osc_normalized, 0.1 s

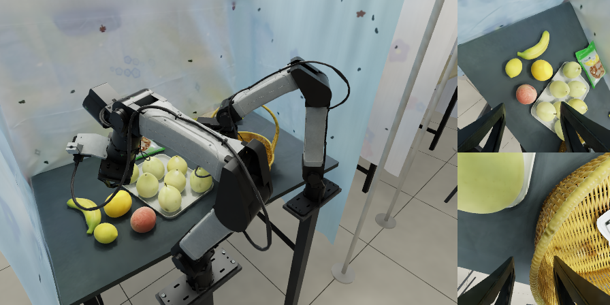R 222 -60 66, 4 -7 -100, 41 -91 8, 45. L 231 299 260, 52 15 -84, 73 -59 35, 65. Camera -384 459 719, 62 -53 -58, -65 -76 -1

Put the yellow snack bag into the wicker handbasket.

[-0.019, -0.007, 0.069, -0.011, 0.023, -0.002, 0.07, 0.000, 0.000, 0.000, 0.000, 0.000, 0.000, -0.30]
